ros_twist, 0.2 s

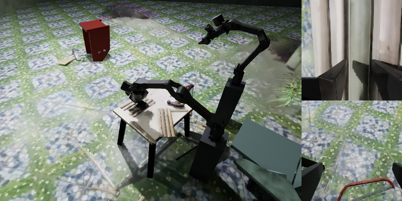R 351 -309 289, 76 0 -65, 2 -100 1, 86. L 555 331 23, 27 -28 -92, -91 24 -34, 31. Camera 13 1044 862, 38 -64 -67, -86 -51 0

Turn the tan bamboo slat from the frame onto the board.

right_twist: {linear: {x: 0.000, y: 0.000, z: 0.000}, angular: {x: 0.00, y: 0.00, z: 0.00}}
right_gripper: {position: 0.086}
left_twist: {linear: {x: -0.021, y: 0.017, z: 0.056}, angular: {x: -0.04, y: 0.07, z: 0.15}}
left_gripper: {position: 0.032}
